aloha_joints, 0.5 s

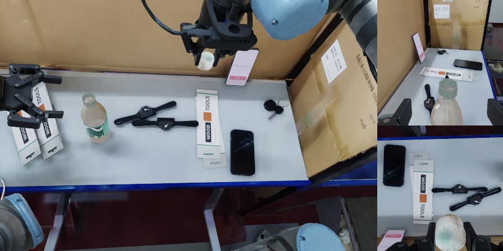R joints 105 -97 95 -90 -91 -165, 395 -145 341, 0 0 -100, 0 100 0, 36. L joints -59 -70 -137 -105 29 136, 354 170 233, 16 -93 -34, -99 -17 0, 87. Camera 0 -5 825, 43 -17 -89, -6 -99 16
[-1.026, -1.227, -2.385, -1.836, 0.508, 2.377, 1.00, 1.831, -1.695, 1.665, -1.562, -1.588, -2.880, 0.41]

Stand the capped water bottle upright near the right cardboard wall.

[-1.120, -1.320, -2.497, -1.489, 0.450, 2.217, 1.00, 1.831, -1.697, 1.666, -1.563, -1.588, -2.881, 0.00]
